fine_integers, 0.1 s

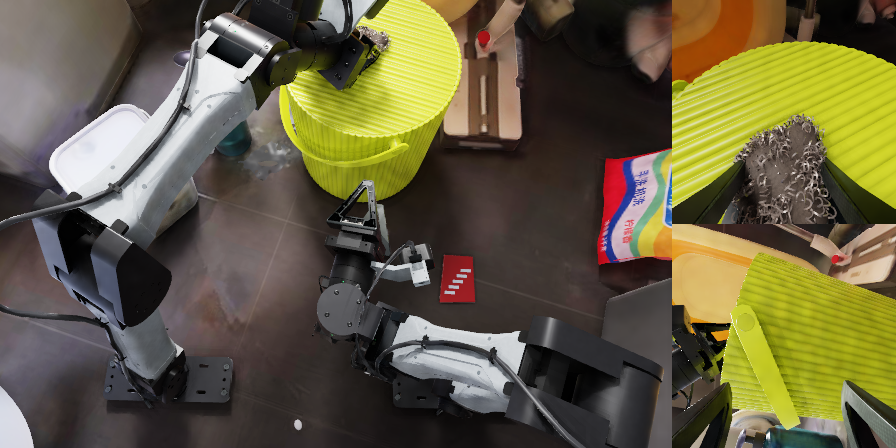R 236 -84 213, 97 -24 1, -6 -26 -96, 73. L 444 -62 282, 55 -54 -63, -70 -71 -1, 46. Camera -13 -40 835, 33 1 -94, 2 -100 0
23598,-8380,21250,-13064,12691,-15852,7269,44413,-6248,28166,23845,-9870,11329,4617

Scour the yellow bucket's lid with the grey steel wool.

24743,-8789,24170,-10843,13938,-14956,7283,44154,-6214,27887,23999,-9854,10999,3935
